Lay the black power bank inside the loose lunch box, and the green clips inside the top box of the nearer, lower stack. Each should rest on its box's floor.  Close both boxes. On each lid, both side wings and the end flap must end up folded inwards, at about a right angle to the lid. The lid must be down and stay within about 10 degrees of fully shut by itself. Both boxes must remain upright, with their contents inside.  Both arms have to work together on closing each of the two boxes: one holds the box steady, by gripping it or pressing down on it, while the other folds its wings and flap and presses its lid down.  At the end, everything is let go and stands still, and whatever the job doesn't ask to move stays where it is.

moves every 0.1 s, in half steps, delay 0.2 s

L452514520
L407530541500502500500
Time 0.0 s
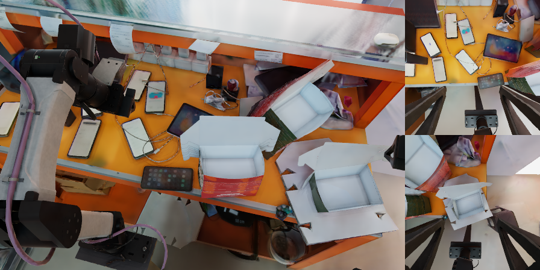C556 R616626319510588547598501478090 L445628361511589544597500474090

L369542560502506498500
L370548572504516497500
L379542575508522497500
L381532578514524498500
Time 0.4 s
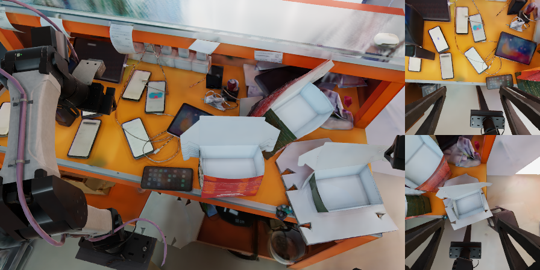C556 R616626319510588547598501478090 L425635367509591541598499482090

L376520581518524500500
L372516582518522502500
L372520582516522500500
L373526577514520500500
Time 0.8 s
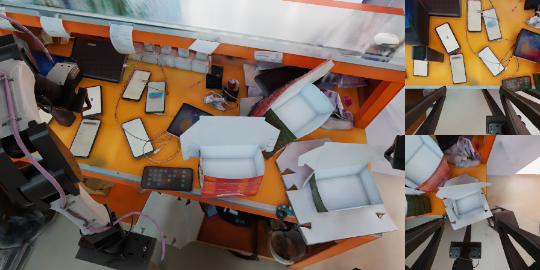C556 R616626319510588547598501478090 L402644377512591540597497477090

L379532573512518498500
L387540563510516497500
L405546557507514495500
L418552551505512493500
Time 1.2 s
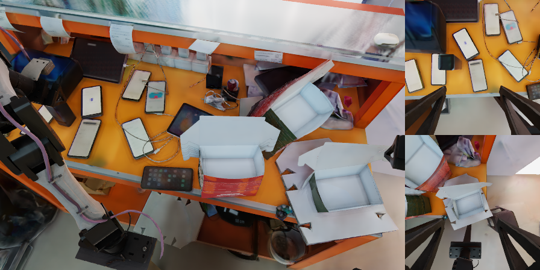C556 R616626319510588547598501478090 L379650389513589544596500473090

L435550543503510494500
L446548537503508494500
L467536523503506492500
L480528515503506490500
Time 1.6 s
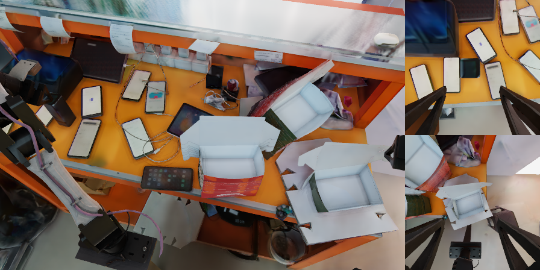C556 R616626319510588547598501478090 L364659398513588545595501470090

L496514503501504490500
L506506499501504490500
L515506492499504490500
L512504496501504492500
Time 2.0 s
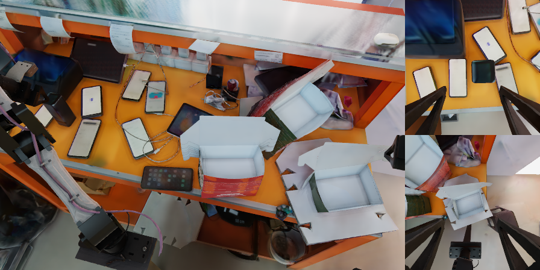C556 R616626319510588547598501478090 L360662400514588545595501469090

L510506499501504492500
L508500501503504494500
L506500501503502494500
L504506499
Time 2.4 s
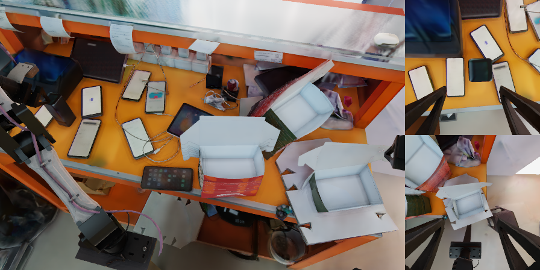C556 R616626319510588547598501478090 L361662400515588545595500468090

L502508500
L500508500
L502508500
L500508500
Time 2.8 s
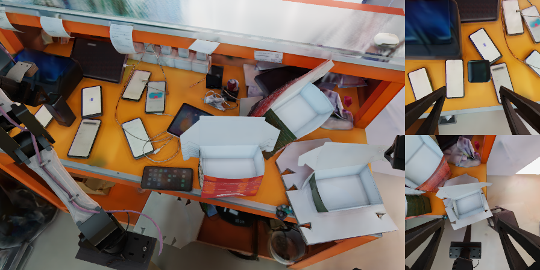C556 R616626319510588547598501478090 L362662400517587546595498468090

hold
hold
hold
hold
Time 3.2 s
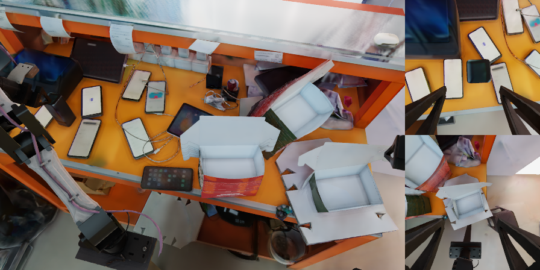C556 R616626319510588547598501478090 L362663400518587545595497468090

L498496500
L498496500
L498494500
L498494500
L498494500
L498494500
L498494500
L498494500
L500494500
L514506502500496502500
L529516506500492502500
L529524518503492504494
L508508541512494513494
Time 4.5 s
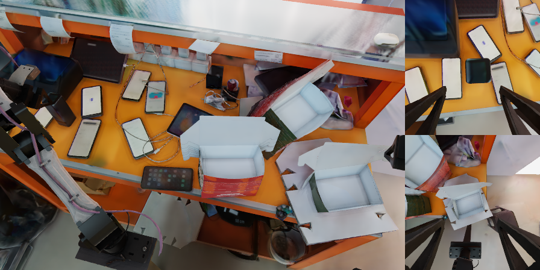C556 R616626319510588547598501478090 L365669397522589541595490470090

L496500547512496515500
L497512537508498511500
L498514529505498507500
L501520522501498506500
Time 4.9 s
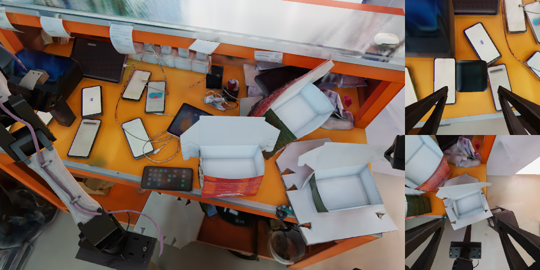C556 R616626319510588547598501478090 L366671401518587545596495471084

L505518520
L506520517
L508524515
L508528513
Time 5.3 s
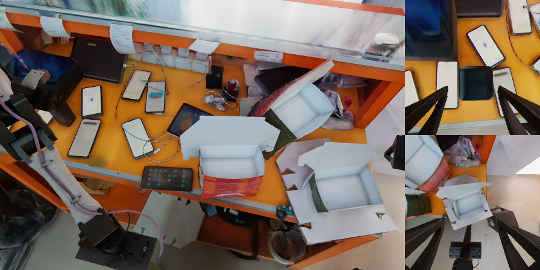C556 R616626319510588547598501478090 L366673404516587547596498471084

L508532513
L508532513
L508530511
L505530507
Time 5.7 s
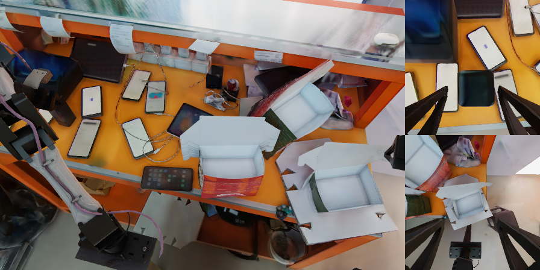C556 R616626319510588547598501478090 L366674405516587548596499471084

L505530505494498499500
L504530503494498499460
L506530503494498499460
L506530501494498499460
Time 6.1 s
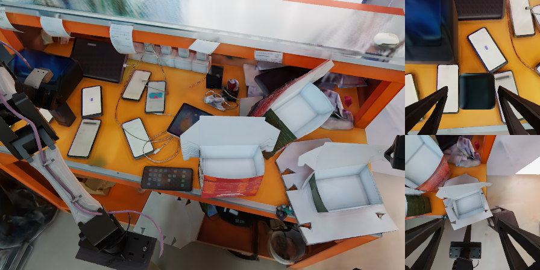C556 R616626319510588547598501478090 L366674406515586548596499471066

L504530501494498499460
L504528501494500499460
L504528501494500499460
L504528501494500499490
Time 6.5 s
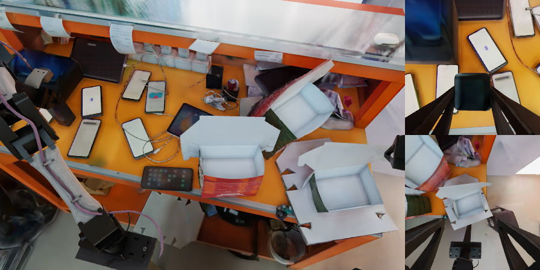C556 R616626319510588547598501478090 L366674406515586548596499472055

L504528501494500499490
L504528501494500499490
L504528501494500499490
L504528501494500499490
L504528501494500499490
L504528501494500499490
L504528501494500499490
L507502495494500499490
L511476490494500499490
L520452483494500499490
L529426476
L560398466
L591370460
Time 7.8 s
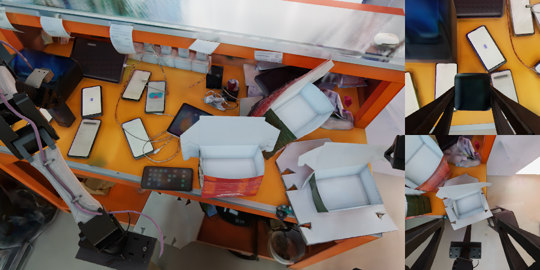C556 R616626319510588547598501478090 L368673404516588544596497472055

L620346448510502499490
L633324450518504498490
L636326446525504493490
L635346440526504484490
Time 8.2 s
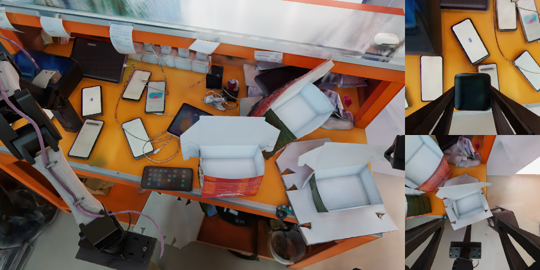C556 R616626319510588547598501478090 L383664395519591538596492472055

L644368430525504475490
L650378430526506466490
R468490514503478492500 L656380431526508464490
R434480531506458485500 L660376430527508462490
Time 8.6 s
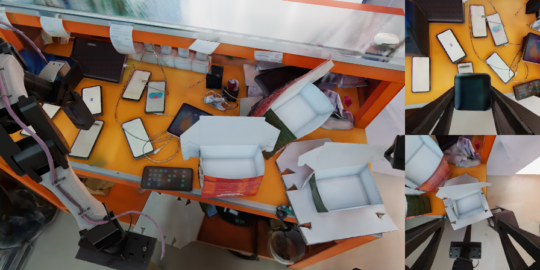C556 R616626319510588547598501478090 L402649384525588541595487471055

R406470539509440477500 L662374430529508460490
R404460537513438474500 L664376426529508458490
R407456530516438472500 L665380424526510456490
R406456525518438471500 L665384422526510454490
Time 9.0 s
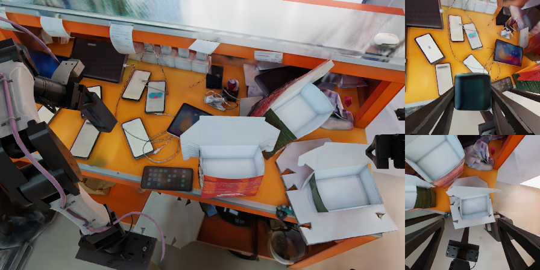C556 R601624324501587550600496505090 L423637372537581545591476467055

R405460517520438471500 L667392419524510452490
R403458511523440473500 L666398415524510450490
R404458505525442475500 L663406418524510450490
R403454499527442476500 L655410425525508448490
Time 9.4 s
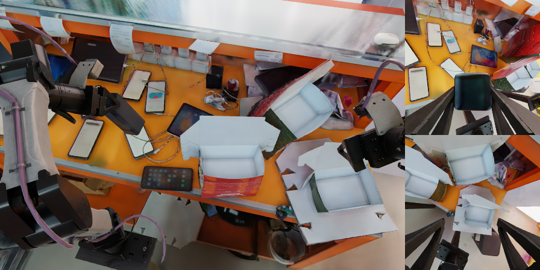C556 R583620327492584554590483539090 L447627359550572548586465462055

R404454491530442480500 L645416434525506448490
R405452484530444482500 L636418442526504450490
R406454476532444484500 L627422451526502452490
R405456470532444484500 L619424458528496452490
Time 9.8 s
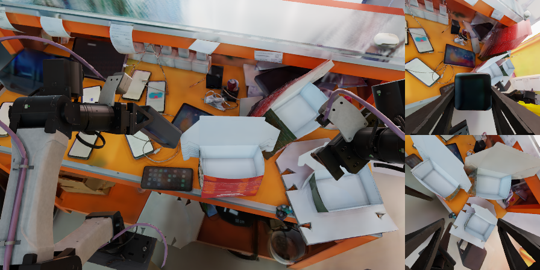C556 R565617325480580557570471565090 L471624343566561545575451456055

R408456464532446486500 L615424467530492450490
R410460458533446488500 L613416473533486445490
R422464458531452490500 L614404479534482439490
R434468460529458492500 L615390483535478431490
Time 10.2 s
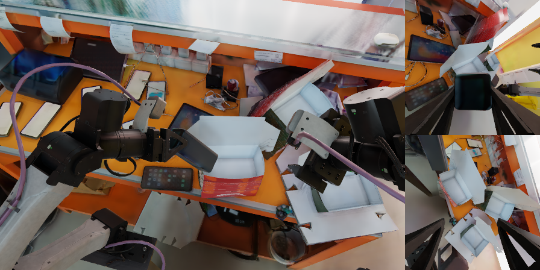C556 R548613318466574558543458580090 L491629328575555537566445448055

R456476472524470495500 L606376492535474427490
R469484482520480495500 L597364499530474423490
R487488494514490498500 L572358513526474424490
R496488501510496499500 L551354519521474427490
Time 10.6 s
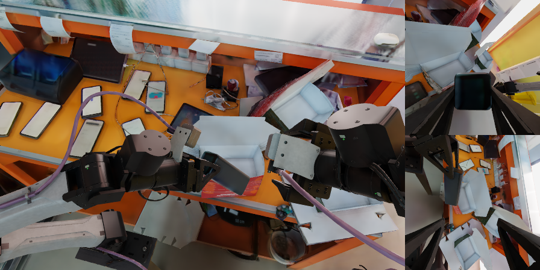C556 R538610312456570557525449582090 L509634317580547537559446441055

R503488504508500501500 L527354523517478433490
R504488503508502501500 L515358522514482440490
R504488503508502501500 L507368519513486444490
R504488503506502501500 L504378518512488450490
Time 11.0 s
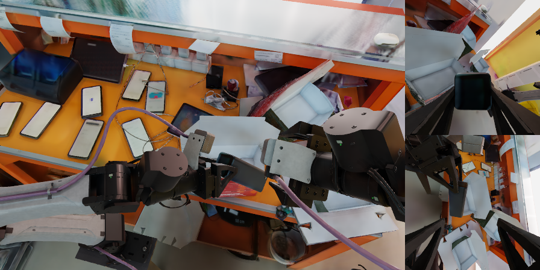C556 R537610311456569557523447582090 L515631318582537544558443441055

R502492502 L504382514510492452490
R500494500 L503384510510492452490
L505388507510494454490
L505394505509496459490
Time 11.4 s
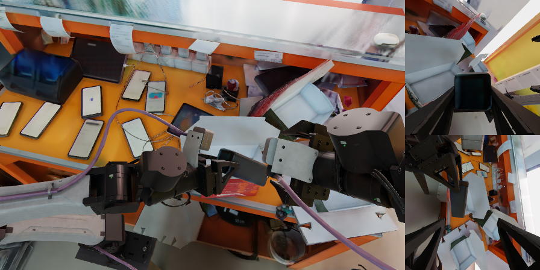C556 R537609312456568559524445580090 L515629320581534547558442442055

L505408505507498463490
L506426503504500471490
L506444501503500477490
L506462501502502484490
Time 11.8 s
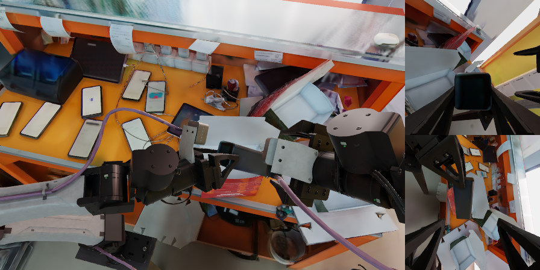C556 R537609312456568559523445580090 L515620320584523550552437442055

L504478499503502490490
L504490499
L504498497
L502504498
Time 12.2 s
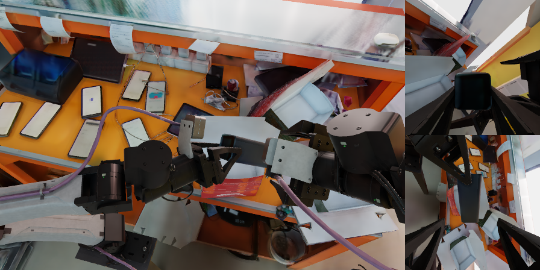C556 R537609312456568559523445580090 L516615320585516550547434441055

L502506498
L502508498
L500508498
L500508500
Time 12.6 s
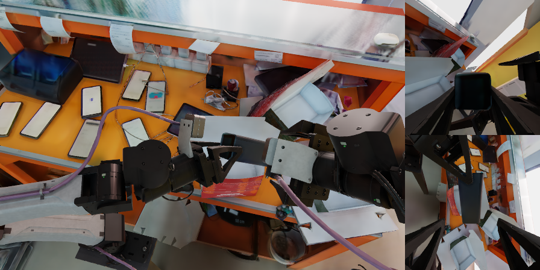C556 R537609312456568559523445580090 L516615320585515550546434441055

L500508500
L500508500
L500506500
L500506500
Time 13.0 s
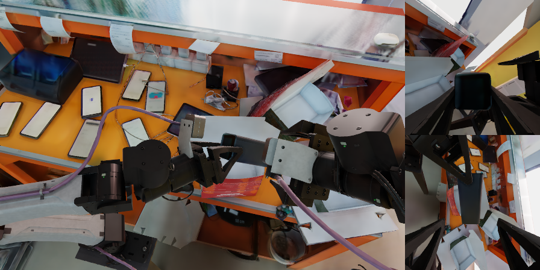C556 R537609312456568559523445580090 L516615320586515549546434441055

L500506500
L500506500
L500506500
R488522518 L500506500
R478540531 L500506500
R474546534 L500506500
R472550534 L500506500
R472542536 L500506500
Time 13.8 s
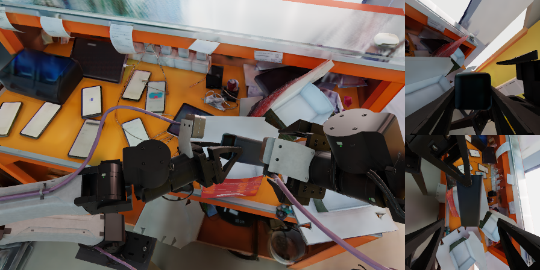C556 R535612313456567559523445580090 L516615320586515549546434440055

R474542536 L500506500
R478542531 L500506500
R481538527
R485532522
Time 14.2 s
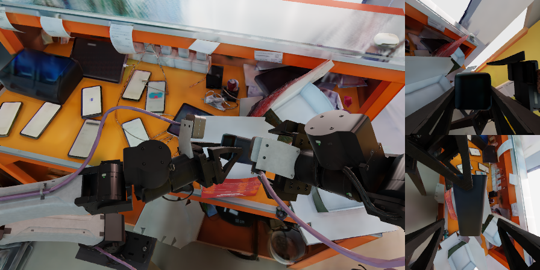C556 R532616317456567560524444579090 L516615320586516549546434440055

R485530520
R487532520
R487536520
R487538520
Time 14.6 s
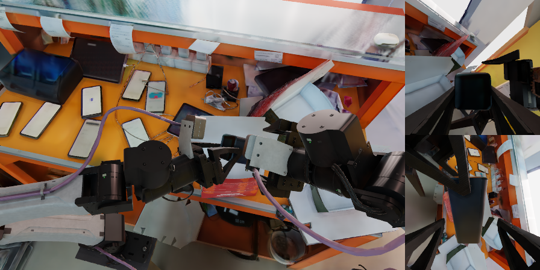C556 R530617319455566561524444579090 L516616320586516549546434440055

R490534515
R493528511
R497526508496498499460
R497524508496498497460
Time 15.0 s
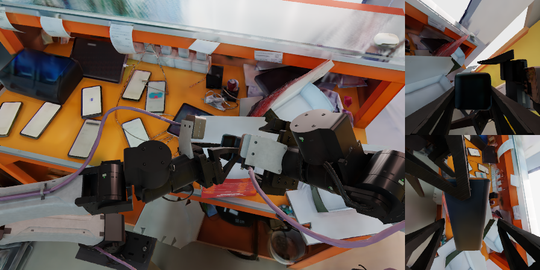C556 R529619321455566561524444579090 L516616320586516549546434440055

R499526506496500497460
R501520510497502496460
R501520510497502496460
R501518508497502496460
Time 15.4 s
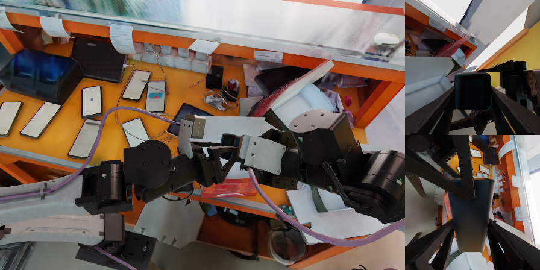C556 R528619320454566559523445580053 L516616320585516550547434441055

R503516508
R503514506
R503512506 L502496498
R504510503 L502494498
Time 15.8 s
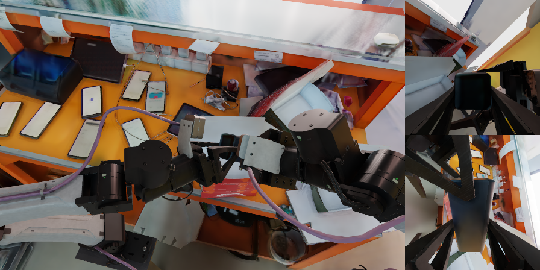C556 R528620321453566559523445580053 L516616321585517551548435441055

R504510503 L502494498
R504510503 L503494496
R504508501 L503492496
R504508501 L503492496
R506506501 L503490496
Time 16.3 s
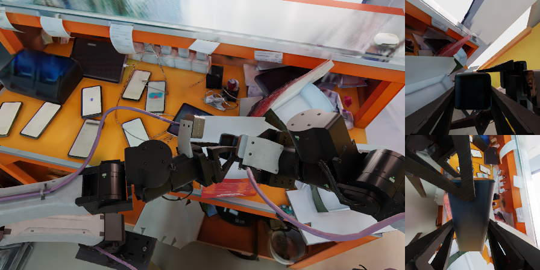C556 R528621321453566559523445580053 L516617321584517551549435442055

R506506501 L503490496
R506506501 L503490496500502498514
R506506501 L503490496500502498513
R506506501 L503492496500502498512
R506498497 L500494500
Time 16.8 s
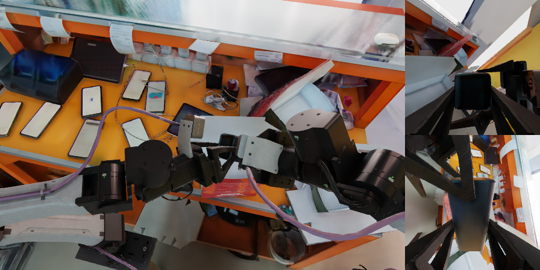C556 R528622322454567558523445581053 L516616321585517550548435442067

R506498497 L500494500
R506498497 L500494500
R538510501 L500494500
R569520505 L500494500
R596528505495516507490 L500494498
R598520505494528515490
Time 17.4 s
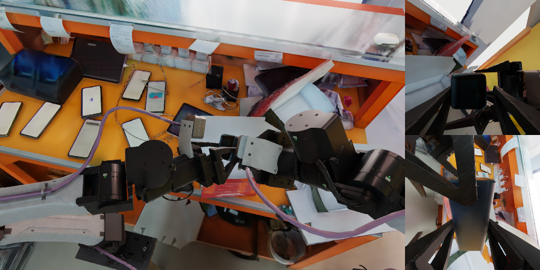C556 R532624322456568558523446581053 L516616321585517550547434441068

R564480498499542538490 L495548509498494516500
R540434501510558557490 L500592514494492533500
R533418508511576569490 L528604512522496560500
R540428513507588572490 L551600507549500582500
